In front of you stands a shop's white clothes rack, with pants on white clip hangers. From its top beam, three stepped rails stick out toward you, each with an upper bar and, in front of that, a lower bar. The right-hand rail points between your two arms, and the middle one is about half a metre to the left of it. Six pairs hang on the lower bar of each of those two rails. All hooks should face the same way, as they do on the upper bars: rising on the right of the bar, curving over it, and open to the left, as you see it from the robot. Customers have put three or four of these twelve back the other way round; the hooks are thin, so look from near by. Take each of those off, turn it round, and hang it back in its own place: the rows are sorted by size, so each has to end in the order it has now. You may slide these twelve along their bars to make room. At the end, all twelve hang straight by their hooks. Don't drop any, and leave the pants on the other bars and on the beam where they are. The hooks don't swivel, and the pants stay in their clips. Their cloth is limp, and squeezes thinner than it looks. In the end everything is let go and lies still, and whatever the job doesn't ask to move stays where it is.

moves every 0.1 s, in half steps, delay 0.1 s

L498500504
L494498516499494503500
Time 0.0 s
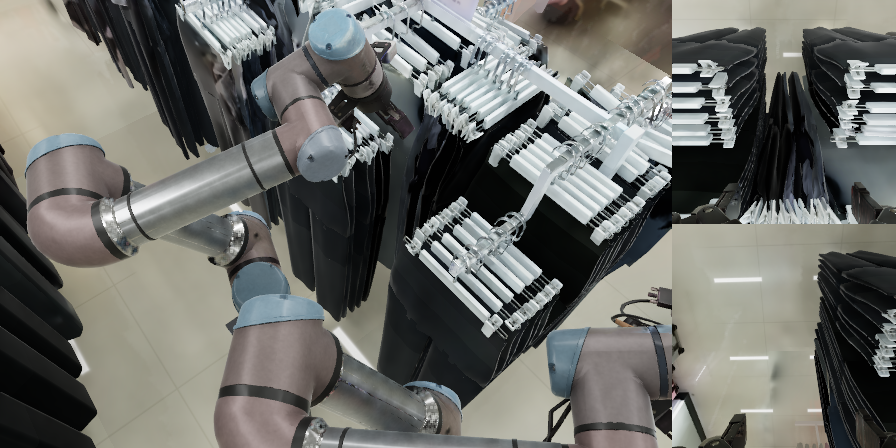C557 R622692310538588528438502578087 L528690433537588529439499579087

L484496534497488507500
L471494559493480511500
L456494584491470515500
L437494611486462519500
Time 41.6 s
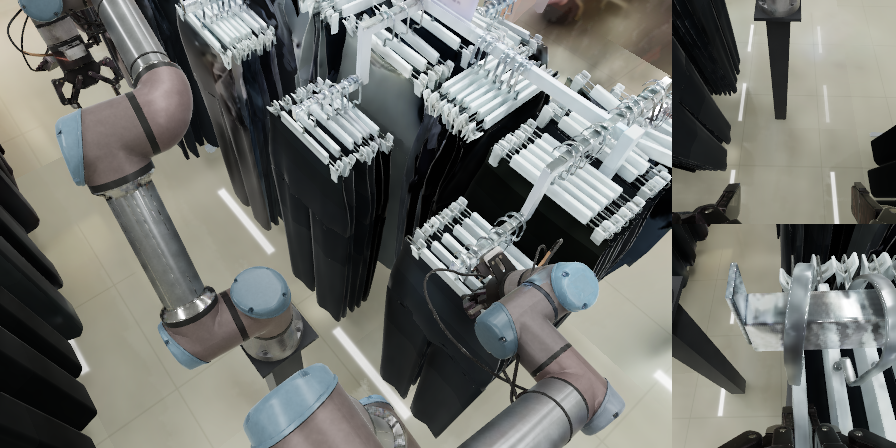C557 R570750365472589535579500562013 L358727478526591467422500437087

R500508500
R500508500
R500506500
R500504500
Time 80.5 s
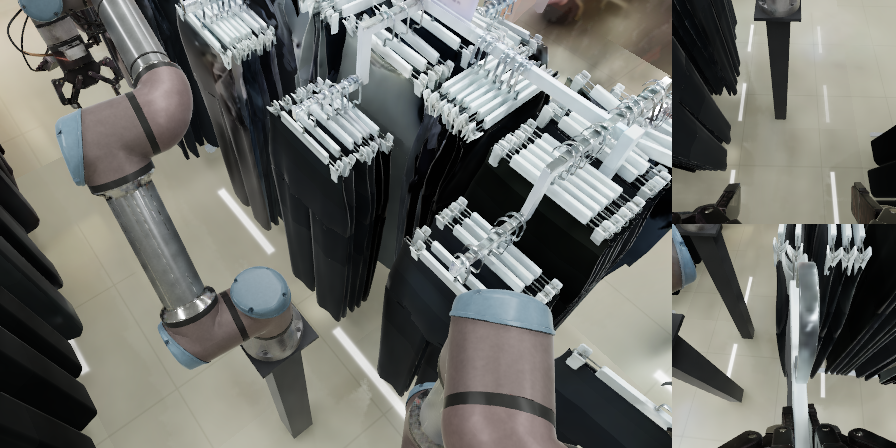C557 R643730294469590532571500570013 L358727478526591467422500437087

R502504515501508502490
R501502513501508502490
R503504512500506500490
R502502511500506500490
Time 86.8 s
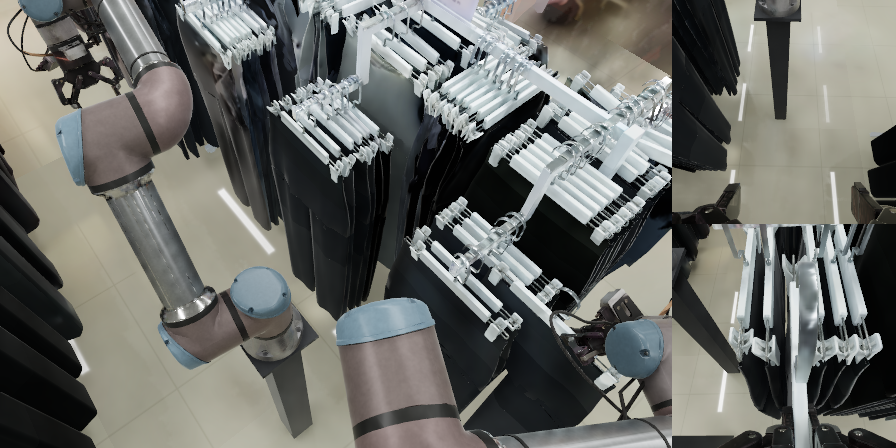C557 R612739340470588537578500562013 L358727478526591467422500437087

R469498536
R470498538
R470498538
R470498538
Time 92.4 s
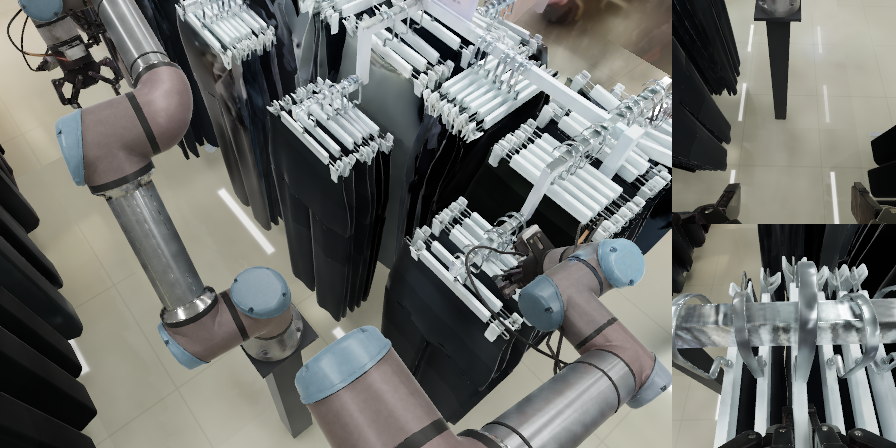C557 R586743373471588537578500562013 L358727478526591467422500437087

R493520507
R494518509
R493516507
R494514506
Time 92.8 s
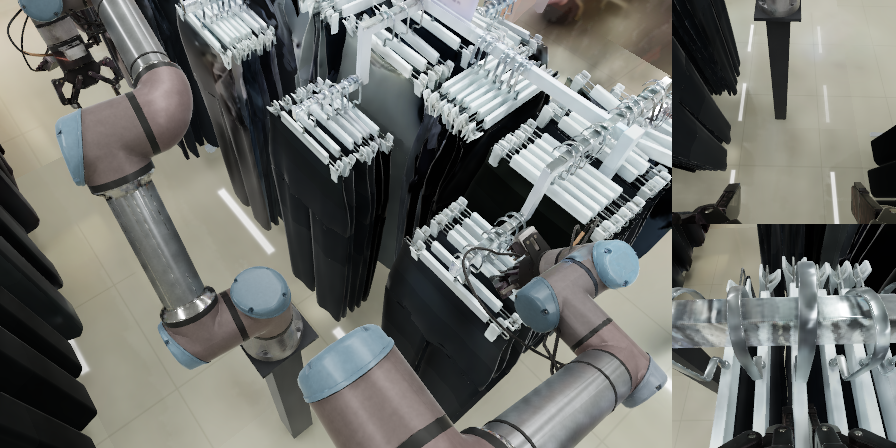C557 R585746374471588537578500562013 L358727478526591467422500437087

R494514506
R494512506
R496512505
R496512505
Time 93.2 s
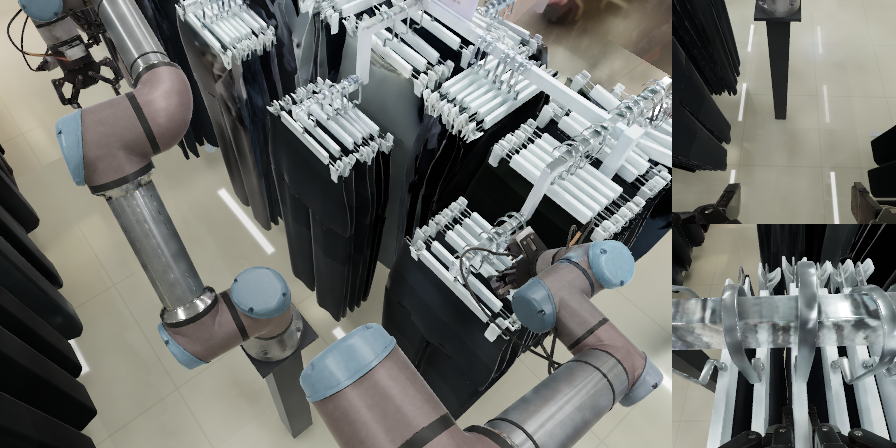C557 R584747375471588537578500562013 L358727478526591467422500437087

R496510505
R496510505
R496508505
R497508502
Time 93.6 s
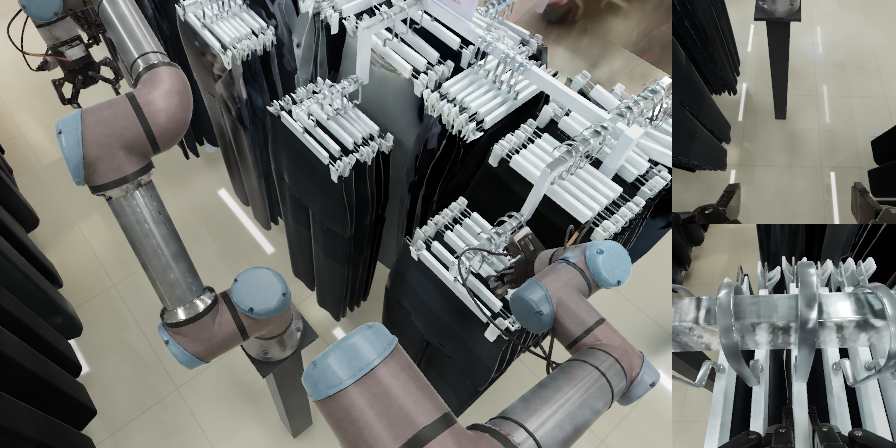C557 R584748375471588537578500562013 L358727478526591467422500437087

R498508501
R498508501
R500508500
R500508500
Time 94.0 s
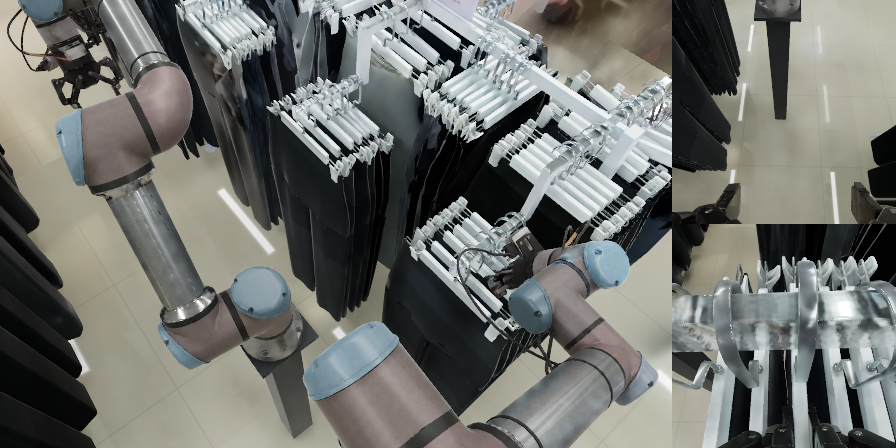C557 R584749376471588537578500562013 L358727478526591467422500437087

R500508500
R500510500
R499510498
R499508498
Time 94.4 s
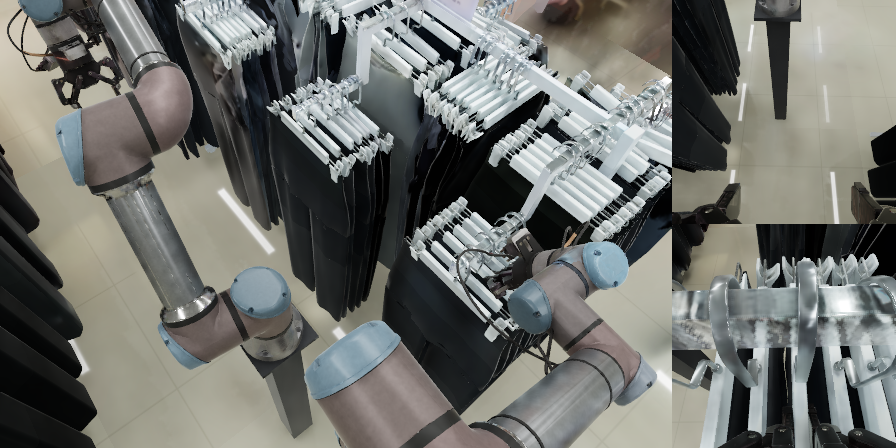C557 R584750376471588537578500562013 L358727478526591467422500437087

R499506498
R500504500
hold
hold
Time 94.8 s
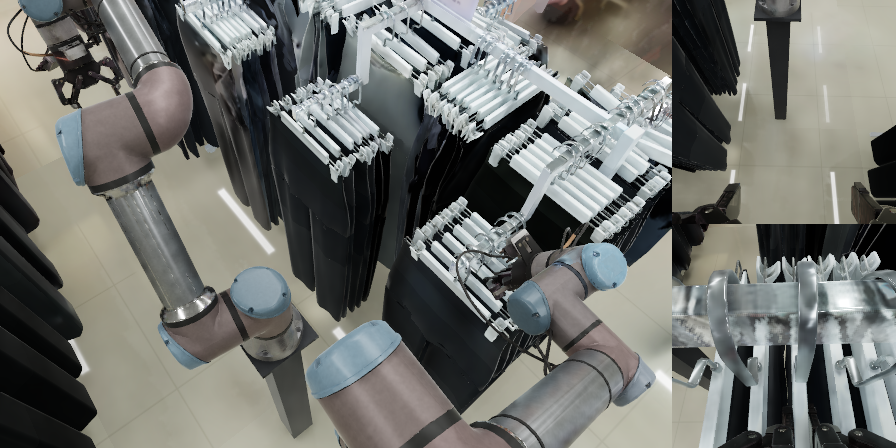C557 R584751376471588537578500562013 L358727478526591467422500437087

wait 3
R500500500500500500514
R500500500500500500508
R500500500500500500508
R500500500500500500508
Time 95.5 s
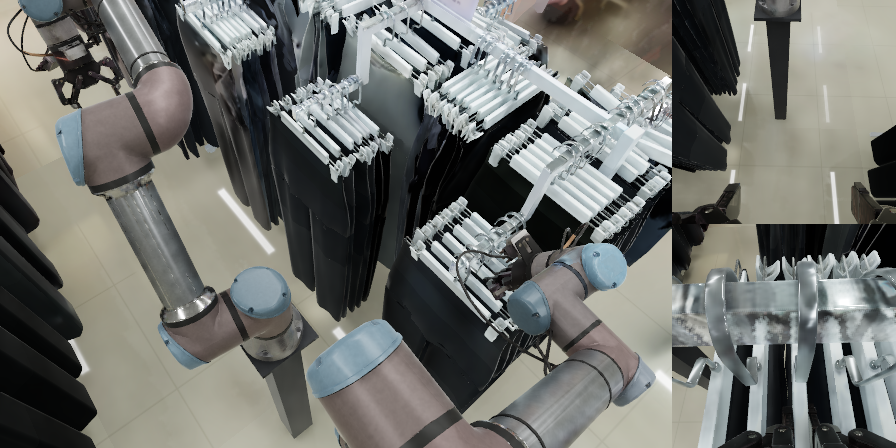C557 R584751376471588537578500562014 L358727478526591467422500437087

R500500500500500500506
hold
hold
hold
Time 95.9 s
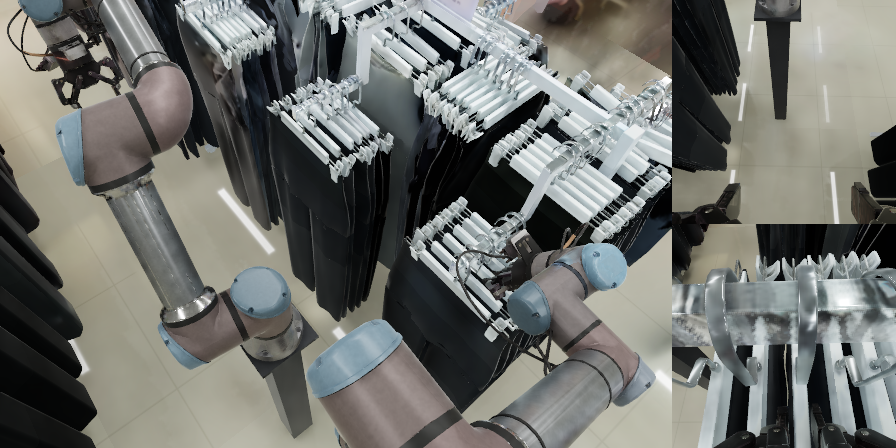C557 R584751376471588537578500562021 L358727478526591467422500437087

hold
hold
hold
hold
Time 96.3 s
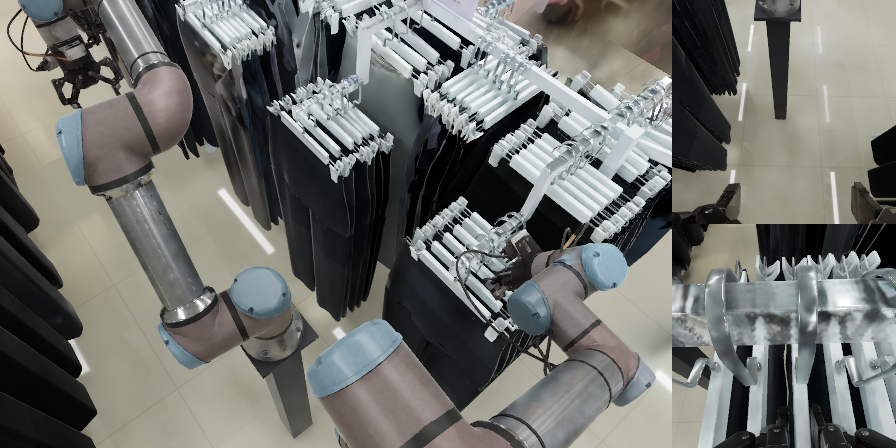C557 R584751376471588537578500562021 L358727478526591467422500437087

hold
hold
hold
R514458481
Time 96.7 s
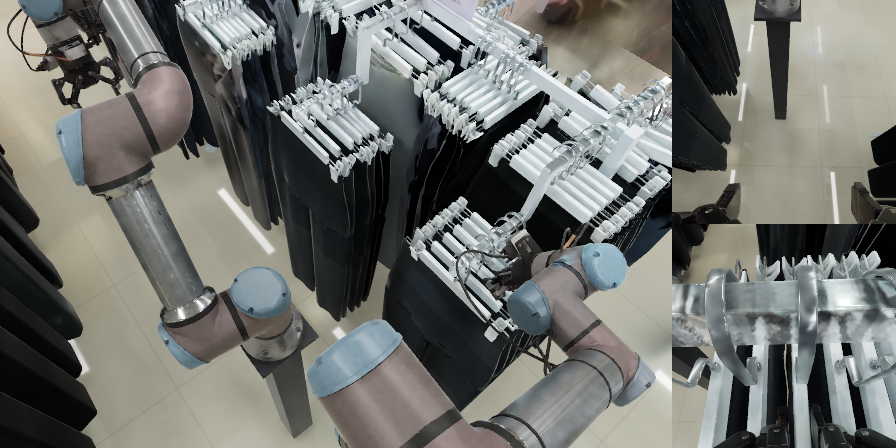C557 R584751376471588537578500562021 L358727478526591467422500437087

R527414464
R542372447
R550346437
R541374448
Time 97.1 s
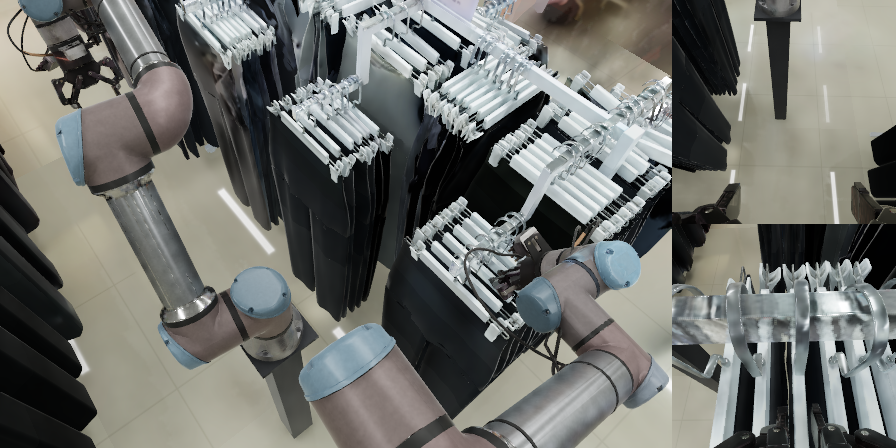C557 R586743372470588536578501562021 L358727478526591467422500437087

R541368446
R544362442
R549348436
R553334431
